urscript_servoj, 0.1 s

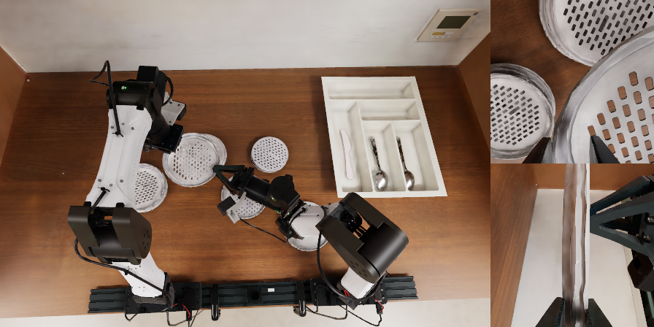R joints 41 107 33 74 -20 -91, 304 94 182, 49 87 0, 0 0 100, 12. L joints -5 108 107 -85 1 15, 364 220 204, 3 -4 -100, -32 -95 3, 22. Camera 35 45 931, 36 -3 -93, -3 -100 2
servoj([0.7203, 1.8594, 0.5689, 1.2913, -0.3441, -1.5845]) # right
rq_move(222) # right
servoj([-0.0891, 1.8811, 1.8624, -1.4893, 0.0240, 0.2532]) # left
rq_move(195) # left

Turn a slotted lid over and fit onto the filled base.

servoj([0.6704, 1.8712, 0.4819, 1.3642, -0.4258, -1.4420]) # right
rq_move(255) # right
servoj([-0.0197, 1.8490, 1.8717, -1.4623, 0.0324, 0.3200]) # left
